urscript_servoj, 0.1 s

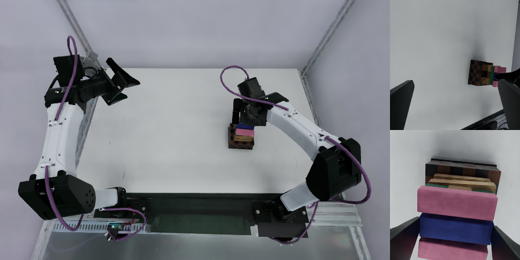R joints 25 91 73 -46 14 24, 333 -182 132, 48 -4 -88, -4 -100 2, 74. L joints 10 76 79 -39 34 -34, 366 264 299, 75 -42 -51, 11 -68 72, 92. Camera -103 13 852, 48 2 -88, 2 -100 -1
servoj([0.4390, 1.5884, 1.2772, -0.8036, 0.2486, 0.4200]) # right
rq_move(48) # right
servoj([0.1772, 1.3340, 1.3799, -0.6835, 0.5879, -0.5953]) # left
rq_move(0) # left

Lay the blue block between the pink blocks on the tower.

servoj([0.4386, 1.6079, 1.2745, -0.8059, 0.2523, 0.4278]) # right
rq_move(5) # right
